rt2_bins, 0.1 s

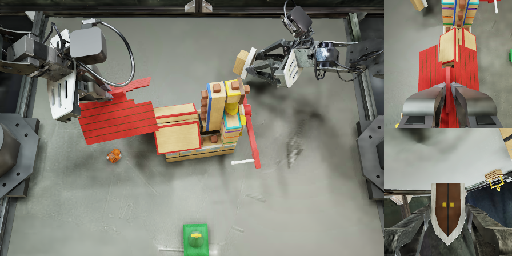R 200 -127 105, 29 82 -50, -84 47 27, 44. L 55 172 229, 10 -58 -81, -99 -17 0, 5. Camera -267 12 839, 38 0 -92, 1 -100 0

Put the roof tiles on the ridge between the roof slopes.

0 124 127 126 126 123 135 255 124 125 127 129 128 127 255
